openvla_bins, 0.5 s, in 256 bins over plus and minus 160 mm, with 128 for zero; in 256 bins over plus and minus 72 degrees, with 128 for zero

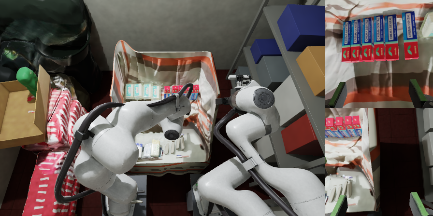R 326 -32 972, 0 0 100, 100 -2 0, 90. L 100 -26 1199, 17 -44 88, -98 -17 10, 91. Camera 1240, 1 -48 -88

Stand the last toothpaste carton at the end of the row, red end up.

128 128 128 128 128 128 255 128 128 129 128 128 128 254
